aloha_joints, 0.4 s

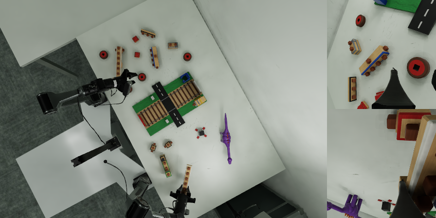R joints -59 85 -41 38 57 46, 211 -433 82, 44 27 -85, -74 64 -18, 31. L joints -4 50 -19 -3 13 64, 255 275 135, 76 -7 -65, -60 -44 -66, 47. Camera 294 -5 1331, 2 4 -100, 88 -47 0
[-0.069, 0.866, -0.338, -0.056, 0.232, 1.114, 0.47, -1.031, 1.487, -0.715, 0.665, 0.986, 0.803, 0.31]

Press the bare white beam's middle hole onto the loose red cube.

[-0.069, 0.866, -0.338, -0.056, 0.232, 1.114, 0.48, -0.989, 1.528, -0.719, 0.685, 0.947, 0.793, 0.00]
